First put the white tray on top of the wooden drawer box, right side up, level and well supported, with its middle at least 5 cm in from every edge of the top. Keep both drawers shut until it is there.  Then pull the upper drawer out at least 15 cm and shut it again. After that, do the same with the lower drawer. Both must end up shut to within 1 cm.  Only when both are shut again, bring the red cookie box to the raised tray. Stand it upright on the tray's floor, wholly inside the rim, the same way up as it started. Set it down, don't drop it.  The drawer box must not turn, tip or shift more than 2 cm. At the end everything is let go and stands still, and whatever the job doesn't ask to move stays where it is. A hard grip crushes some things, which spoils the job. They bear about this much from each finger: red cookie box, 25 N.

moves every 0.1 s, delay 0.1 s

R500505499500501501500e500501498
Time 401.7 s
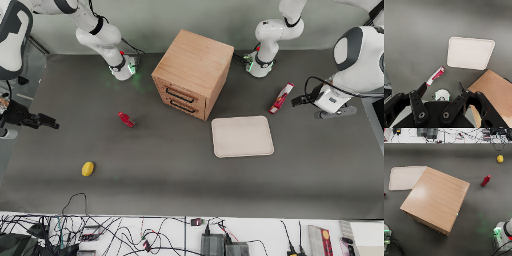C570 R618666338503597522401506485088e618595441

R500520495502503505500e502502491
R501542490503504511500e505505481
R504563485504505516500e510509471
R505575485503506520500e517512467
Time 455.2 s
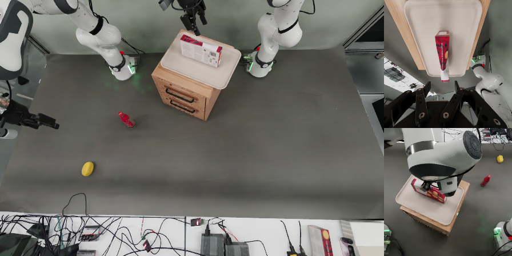C570 R507631411545587478544500590070e582603445

hold
hold
hold
hold
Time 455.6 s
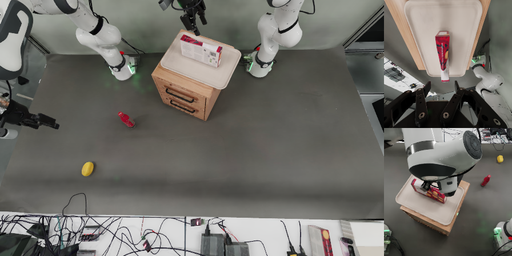C570 R507631411545587478544500590070e582603445

hold
hold
hold
hold
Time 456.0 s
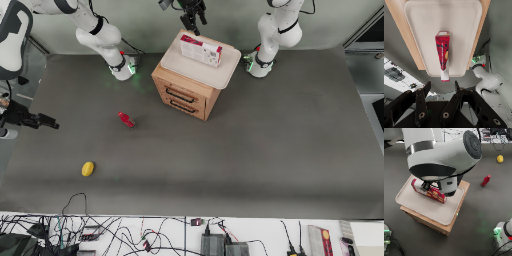C570 R507631411545587478544500590070e582603445

done
